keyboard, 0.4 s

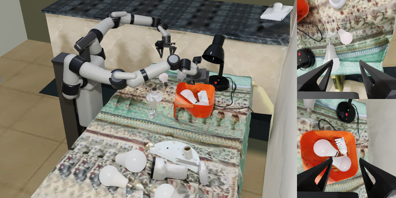R 283 966 1569, 40 81 43, 91 -29 -30, 73. L 117 1030 1993, 2 93 -36, -83 21 51, 74. Camera 1169, 0 56 83, 100 0 0

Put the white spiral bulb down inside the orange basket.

esc
